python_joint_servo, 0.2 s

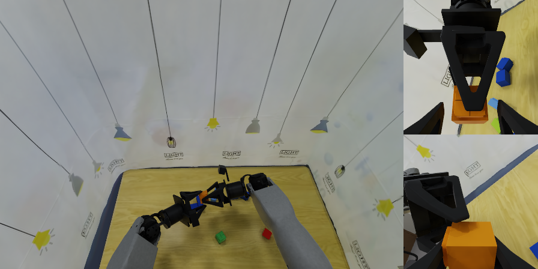R joints -6 -10 19 75 -6 -34 82, 458 43 200, -18 97 -18, 71 0 -71, 42. L joints -17 17 -12 -100 -35 -28 31, 447 57 208, 54 -80 -24, -68 -25 -69, 54. Torso joints -104. Base. Camera 157 60 931, 64 -1 -77, 0 -100 1
right.servo_j([-0.112, -0.166, 0.325, 1.304, -0.112, -0.599, 1.426])
right.gripper.move(0.042)
left.servo_j([-0.296, 0.298, -0.209, -1.740, -0.605, -0.485, 0.536])
left.gripper.move(0.054)
torso.move(-0.104)
base.move(0.000, 0.000, 0.000)

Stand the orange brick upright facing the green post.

right.gripper.move(0.000)
left.servo_j([-0.286, 0.292, -0.215, -1.731, -0.612, -0.482, 0.534])
left.gripper.move(0.055)
